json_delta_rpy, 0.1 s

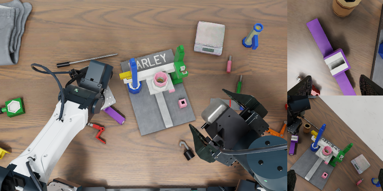R 167 -91 408, 76 45 -47, 64 -66 40, 90. L 293 176 110, 35 5 -94, 42 -90 11, 50. Camera 22 38 925, 33 0 -95, 0 -100 0

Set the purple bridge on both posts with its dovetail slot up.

{"right": {"position": {"x": -0.1, "y": 0.2, "z": 0.3}, "grip": 1.00}, "left": {"position": {"x": 4.3, "y": 5.1, "z": -3.5}, "rotation": {"roll": -0.7, "pitch": 2.4, "yaw": 3.0}, "grip": 0.56}}
